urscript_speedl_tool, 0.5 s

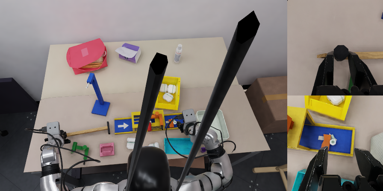R 192 908 372, -14 76 63, 97 0 22, 41. L -380 930 320, -12 72 69, 98 0 17, 20. Camera 1004, 0 87 49, 100 -1 0

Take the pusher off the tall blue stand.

speedl(in_tool([-0.001, -0.001, 0.001, 0.00, -0.01, 0.00]), a=5) # right
rq_move(123) # right
speedl(in_tool([-0.025, -0.011, 0.019, 0.00, -0.01, -0.01]), a=5) # left
rq_move(233) # left
